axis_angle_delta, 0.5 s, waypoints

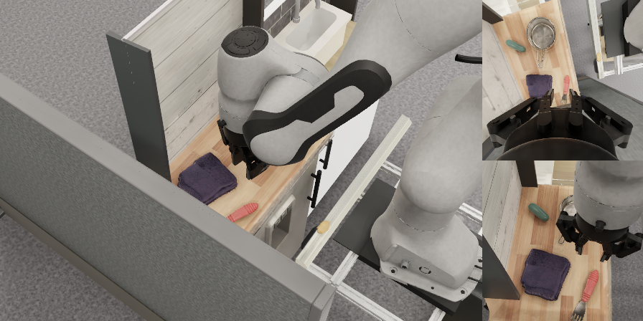R 318 116 150, 1 -1 -100, -97 26 -1, 35. Camera -63 650 1109, 34 -46 -82, -81 -59 0

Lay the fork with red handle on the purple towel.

position: -0.3 3.3 -9.0; rotation: 0.16 0.15 -0.98 4.2; gripper: 3.5
